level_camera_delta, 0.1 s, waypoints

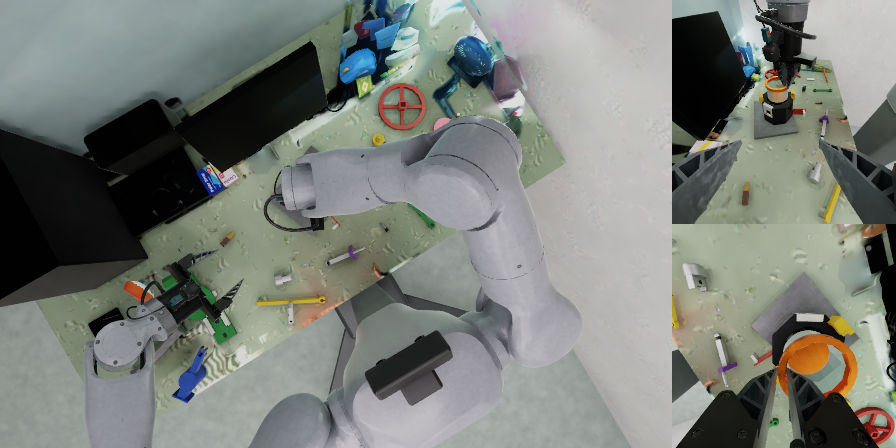R -42 987 96, 1 100 0, -12 0 99, 8. L -231 905 -55, 61 58 55, 67 0 -74, 81. Camera 1154, 0 100 4, 100 0 0

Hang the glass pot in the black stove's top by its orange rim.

R498508502500500500492 L500500499500500500501
